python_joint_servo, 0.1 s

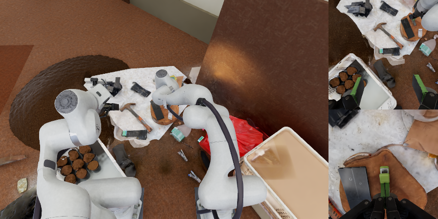R joints 6 71 23 -65 -34 136 21, 723 36 106, 12 0 -99, 30 -95 3, 1. L joints 4 -62 6 -159 0 126 10, 353 286 590, 48 -2 -88, -2 -100 1, 88. Camera -130 7 1369, 52 1 -86, -1 -100 -2
right.servo_j([0.112, 1.245, 0.395, -1.128, -0.600, 2.376, 0.360])
right.gripper.move(0.001)
left.servo_j([0.078, -1.077, 0.099, -2.782, -0.003, 2.192, 0.175])
left.gripper.move(0.088)

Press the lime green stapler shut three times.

right.servo_j([0.084, 1.120, 0.395, -1.294, -0.610, 2.416, 0.387])
right.gripper.move(0.000)
